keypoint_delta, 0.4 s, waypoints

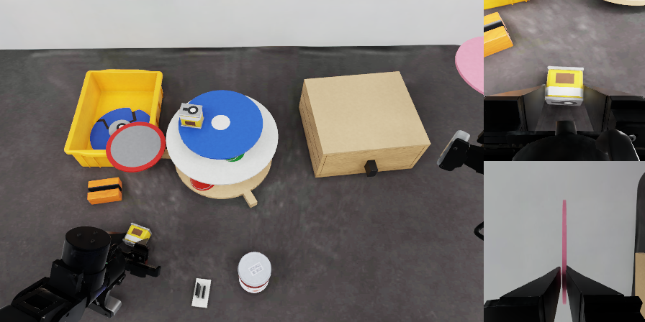R 387 426 361, 25 1 97, 0 100 -1, 4. L -213 708 247, 21 71 68, 96 0 -29, 40. Camera 734, -1 86 51, 100 1 0

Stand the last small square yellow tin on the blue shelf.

R500500500500505500500496500 L518440522479496507556510473
